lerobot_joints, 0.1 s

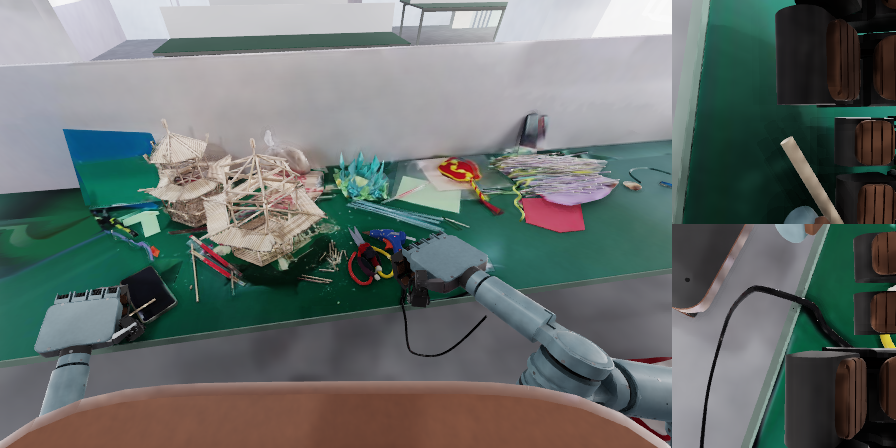R joints 128 -65 12 121 -25 -63 -113, 371 -160 99, -19 2 -98, -98 -4 19, 24, tips -72 -78 104, -74 -110 111, -52 -122 109, -14 -81 62, 5 -92 53. L joints -59 -118 -131 111 -130 -41 -32, 362 480 8, 14 21 -97, 77 60 24, 8, tips -70 86 96, -67 102 100, -45 112 101, -12 82 61, 8 91 52. Torso joints 20. Base. Camera 57 -2 597, 72 -1 -70, -1 -100 0
{"right_j1.pos": 127.9, "right_j2.pos": -65.1, "right_j3.pos": 11.9, "right_j4.pos": 120.6, "right_j5.pos": -24.7, "right_j6.pos": -63.3, "right_j7.pos": -112.9, "right_grip.pos": 17, "right_thumb_x.pos": -72.4, "right_thumb_y.pos": -77.5, "right_thumb_z.pos": 104.0, "right_index_x.pos": -73.6, "right_index_y.pos": -110.2, "right_index_z.pos": 110.6, "right_middle_x.pos": -51.5, "right_middle_y.pos": -122.1, "right_middle_z.pos": 109.3, "right_ring_x.pos": -14.1, "right_ring_y.pos": -81.5, "right_ring_z.pos": 61.6, "right_little_x.pos": 5.4, "right_little_y.pos": -91.9, "right_little_z.pos": 52.7, "left_j1.pos": -59.3, "left_j2.pos": -118.3, "left_j3.pos": -130.9, "left_j4.pos": 111.0, "left_j5.pos": -129.5, "left_j6.pos": -40.9, "left_j7.pos": -32.4, "left_grip.pos": 6, "left_thumb_x.pos": -70.4, "left_thumb_y.pos": 85.5, "left_thumb_z.pos": 96.1, "left_index_x.pos": -67.0, "left_index_y.pos": 101.7, "left_index_z.pos": 100.3, "left_middle_x.pos": -44.7, "left_middle_y.pos": 112.3, "left_middle_z.pos": 100.6, "left_ring_x.pos": -12.1, "left_ring_y.pos": 82.4, "left_ring_z.pos": 61.0, "left_little_x.pos": 8.4, "left_little_y.pos": 91.3, "left_little_z.pos": 52.5, "t1.pos": 20.0, "forward.pos": 0.0, "left.pos": 0.0, "turn_left.pos": 0.0}

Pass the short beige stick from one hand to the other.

{"right_j1.pos": 127.9, "right_j2.pos": -65.1, "right_j3.pos": 11.9, "right_j4.pos": 120.6, "right_j5.pos": -24.7, "right_j6.pos": -63.3, "right_j7.pos": -112.9, "right_grip.pos": 17, "right_thumb_x.pos": -72.4, "right_thumb_y.pos": -77.0, "right_thumb_z.pos": 104.5, "right_index_x.pos": -73.6, "right_index_y.pos": -110.4, "right_index_z.pos": 110.7, "right_middle_x.pos": -51.6, "right_middle_y.pos": -122.3, "right_middle_z.pos": 109.3, "right_ring_x.pos": -14.1, "right_ring_y.pos": -81.5, "right_ring_z.pos": 61.7, "right_little_x.pos": 5.4, "right_little_y.pos": -92.0, "right_little_z.pos": 52.8, "left_j1.pos": -59.1, "left_j2.pos": -118.3, "left_j3.pos": -130.7, "left_j4.pos": 112.1, "left_j5.pos": -129.0, "left_j6.pos": -40.1, "left_j7.pos": -33.4, "left_grip.pos": 6, "left_thumb_x.pos": -70.5, "left_thumb_y.pos": 85.5, "left_thumb_z.pos": 96.1, "left_index_x.pos": -67.3, "left_index_y.pos": 102.5, "left_index_z.pos": 100.9, "left_middle_x.pos": -44.5, "left_middle_y.pos": 111.9, "left_middle_z.pos": 100.4, "left_ring_x.pos": -12.1, "left_ring_y.pos": 82.5, "left_ring_z.pos": 61.1, "left_little_x.pos": 8.4, "left_little_y.pos": 91.4, "left_little_z.pos": 52.7, "t1.pos": 20.0, "forward.pos": 0.0, "left.pos": 0.0, "turn_left.pos": 0.0}
